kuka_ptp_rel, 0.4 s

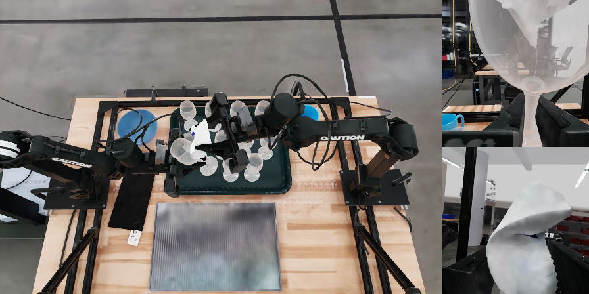R joints -6 96 81 32 -24 1, -10 61 465, -30 92 26, 95 28 11, 38. L joints 2 71 30 50 3 0, -3 61 312, -4 -99 14, -100 4 -2, 8. Camera -302 4 1047, 42 1 -91, -1 -100 -1

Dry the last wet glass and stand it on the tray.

R: GRIP(35.1)
L: PTP_REL {A1 11.20, A2 3.54, A3 3.55, A4 -0.38, A5 27.17, A6 4.33}
L: GRIP(0.0)
